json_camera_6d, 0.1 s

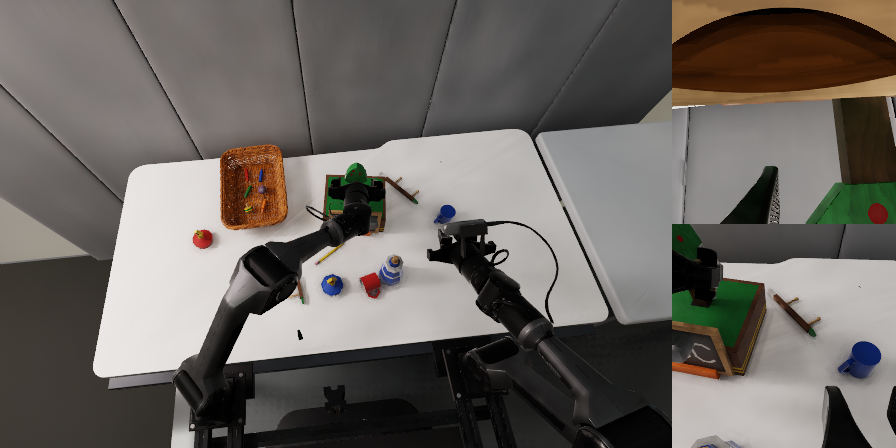R 258 22 850, -13 -49 86, 99 -12 8, 28. L 55 -112 1012, 3 -46 89, -100 -4 1, 82. Camera 982, -1 -47 -88
{"right": {"position": [0.258, 0.022, 0.850], "rotation": [-0.065, -0.866, -0.496, 0.990, -0.118, 0.077], "gripper": 0.028}, "left": {"position": [0.055, -0.112, 1.012], "rotation": [-0.035, 0.886, 0.462, -0.999, -0.043, 0.007], "gripper": 0.082}}

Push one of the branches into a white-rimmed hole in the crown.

{"right": {"position": [0.258, 0.022, 0.850], "rotation": [-0.065, -0.866, -0.496, 0.990, -0.118, 0.076], "gripper": 0.029}, "left": {"position": [0.053, -0.117, 1.005], "rotation": [-0.036, 0.878, 0.478, -0.999, -0.047, 0.012], "gripper": 0.082}}
